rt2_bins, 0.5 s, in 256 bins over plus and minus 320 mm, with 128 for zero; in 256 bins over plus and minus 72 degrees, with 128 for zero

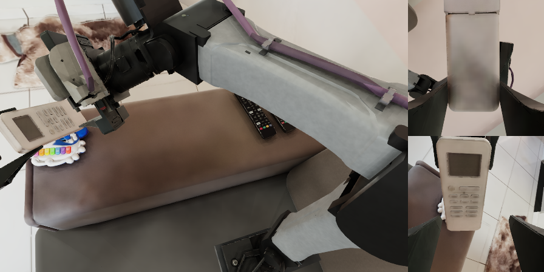R 309 90 243, -9 91 -41, 77 32 55, 83. L 270 157 234, 44 -90 -9, 81 35 48, 59. Camera 55 1 586, 38 -26 -89, -29 -95 16

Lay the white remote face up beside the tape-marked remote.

0 128 137 122 128 129 128 10 128 128 128 128 129 128 203
